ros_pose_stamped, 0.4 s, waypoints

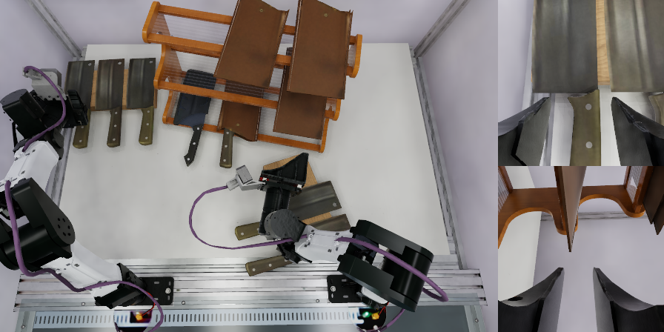R 303 -119 178, 97 -22 4, -5 -3 100, 30. L 495 499 91, 87 7 -50, 5 -100 -6, 59. Camera 56 15 885, 31 -2 -95, -1 -100 1
right_pose: {position: {x: 0.3032, y: -0.1195, z: 0.1782}, orientation: {x: 0.549, y: 0.421, z: 0.463, w: 0.555}}
right_gripper: {position: 0.0303}
left_pose: {position: {x: 0.4948, y: 0.4986, z: 0.0914}, orientation: {x: -0.865, y: -0.004, z: -0.500, w: 0.038}}
left_gripper: {position: 0.0593}

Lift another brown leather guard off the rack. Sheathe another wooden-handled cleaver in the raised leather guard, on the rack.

right_pose: {position: {x: 0.3157, y: -0.1088, z: 0.1702}, orientation: {x: 0.533, y: 0.447, z: 0.455, w: 0.555}}
left_pose: {position: {x: 0.4907, y: 0.4960, z: 0.0786}, orientation: {x: -0.872, y: 0.000, z: -0.488, w: 0.028}}
left_gripper: {position: 0.0608}
